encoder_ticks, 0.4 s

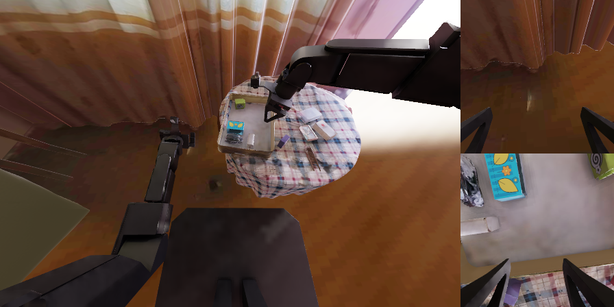R joints -84 36 97 -91 -82 17 66, 575 -112 87, 6 22 -97, 95 -30 -1, 58. L joints 7 -8 -1 87 1 1 -34, 616 265 -82, 86 8 -51, 1 -99 -14, 99. Torso joints 240. Base. Camera 219 28 418, 50 0 -87, 0 -100 0
1096,2460,3151,1014,1114,2239,2797,58,2124,1952,2036,3033,2054,2058,1659,99,240,0,0,2048

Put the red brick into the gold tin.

1096,2464,3135,1113,1109,2302,2787,58,2124,1952,2036,3033,2054,2058,1659,99,240,0,0,2048
